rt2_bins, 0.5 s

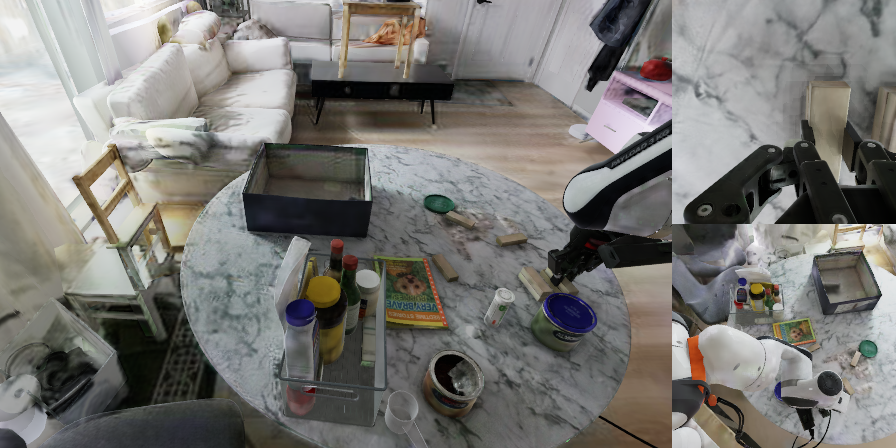R 457 -295 29, 3 -1 -100, 49 87 0, 25. Camera 369 454 597, 59 -51 -63, -63 -78 5

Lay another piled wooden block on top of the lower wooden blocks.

0 128 128 128 128 128 128 255
